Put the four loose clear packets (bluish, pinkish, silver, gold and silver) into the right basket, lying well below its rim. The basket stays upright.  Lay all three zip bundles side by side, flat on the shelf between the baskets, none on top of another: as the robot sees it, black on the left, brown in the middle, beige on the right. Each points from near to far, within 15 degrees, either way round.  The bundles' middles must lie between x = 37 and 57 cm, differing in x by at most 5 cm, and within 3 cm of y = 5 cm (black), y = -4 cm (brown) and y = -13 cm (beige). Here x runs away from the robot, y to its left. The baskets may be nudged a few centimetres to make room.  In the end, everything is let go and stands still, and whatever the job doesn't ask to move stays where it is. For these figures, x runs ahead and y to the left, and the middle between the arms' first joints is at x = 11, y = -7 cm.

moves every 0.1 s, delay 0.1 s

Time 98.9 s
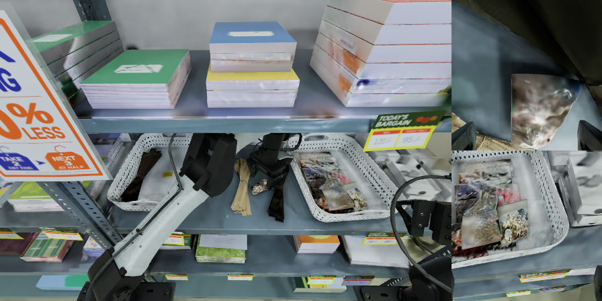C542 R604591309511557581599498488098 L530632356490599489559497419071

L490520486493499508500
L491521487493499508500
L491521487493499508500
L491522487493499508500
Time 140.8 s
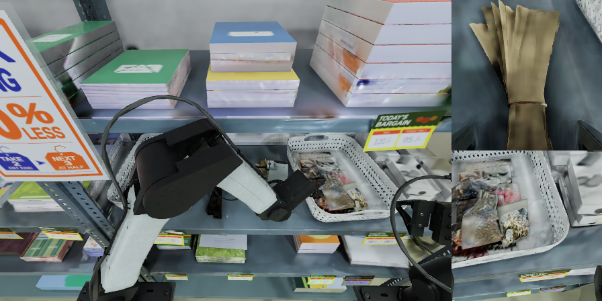C542 R604591309511557581599498488098 L539634355515560579599496484068

hold
hold
hold
L498486499500500502500
L496471498499499503500
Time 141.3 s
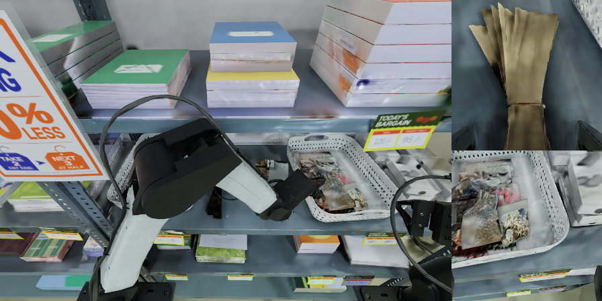C542 R604591309511557581599498488098 L540633355516560579599496484068

L492455496500499503500
L491445496501499502500
L481453493504498502460
L471466490505497502460
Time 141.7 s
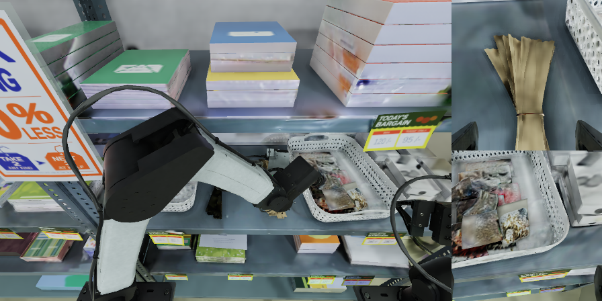C542 R604591309511557581599498488098 L538619354516559579598495483059

L464481488505496504460
L455494489503495507471
L454497493503495508481
L454498495502496508500
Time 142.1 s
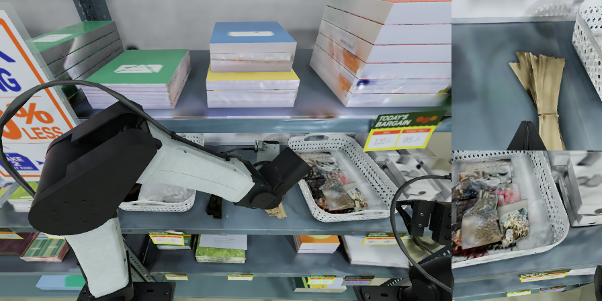C542 R604591309511557581599498488098 L528610351516556581599494485000

L452497498502495508500
L450497499502495508500
L451498499501496508500
L451499499501496508500
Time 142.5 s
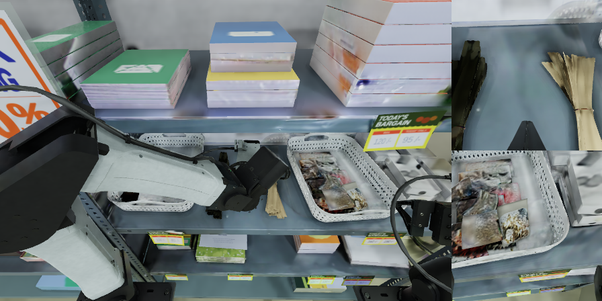C542 R604591309511557581599498488098 L514608350512555583599497488000

L452499499500496508500
L454501498500496508500
L454503498499496508500
L454504497498497508500
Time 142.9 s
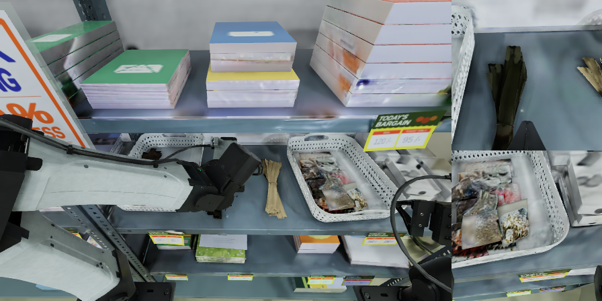C542 R604591309511557581599498488098 L499605350506553584600500493000

L456505497497497507500
L457507496495499507500
L457509496494500506500
L460512495493500507500
